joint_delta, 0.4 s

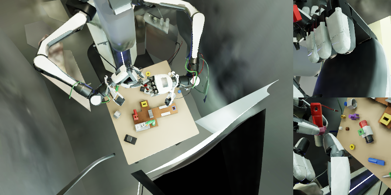R joints -25 -56 60 -59 80 -56, 343 3 246, -16 71 -68, 38 -59 -71, 27, tips 43 100 66, 46 47 71, 22 75 5, 35 74 -9, 46 75 -28. L joints 21 -72 88 55 -82 -10, 371 12 241, -80 -48 -36, 10 -69 71, 24, tips 39 -99 72, 39 -47 74, 22 -73 14, 36 -74 -2, 51 -73 -16. Camera 766 -135 1452, -26 10 -96, 37 93 0

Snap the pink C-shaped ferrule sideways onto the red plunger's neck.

R501545487489522518520t500504501i500496501 L510519509497471495489t500500500
